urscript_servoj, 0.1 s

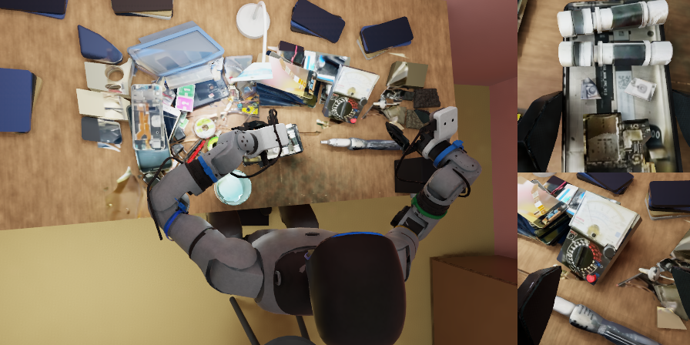R joints -20 -43 -32 -23 -12 79 82, 290 -276 181, 73 32 -60, 37 -93 -5, 82. L joints -46 50 -48 -18 -35 50 -35, 248 11 51, 10 -66 -74, -98 -19 4, 77. Camera 149 199 858, 3 -19 -98, -2 -98 19
servoj([-0.3535, -0.7467, -0.5589, -0.3982, -0.2136, 1.3754, 1.4280]) # right
rq_move(0) # right
servoj([-0.7974, 0.8647, -0.8456, -0.3061, -0.6052, 0.8782, -0.6047]) # left
rq_move(14) # left

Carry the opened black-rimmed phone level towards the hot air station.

servoj([-0.8245, 0.7718, -0.9602, -0.2213, -0.4974, 0.7621, -0.6393]) # left
rq_move(67) # left
